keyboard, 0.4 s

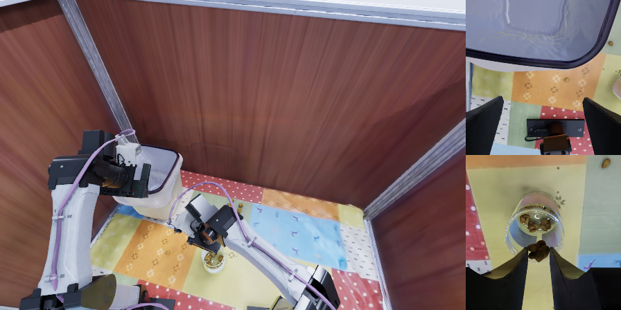R -58 712 228, -35 93 10, 27 0 96, 23. L -303 559 339, 5 87 49, 100 0 -9, 87. Camera 871, 2 74 67, 100 -3 0

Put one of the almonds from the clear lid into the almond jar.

R> f1 w1 x23
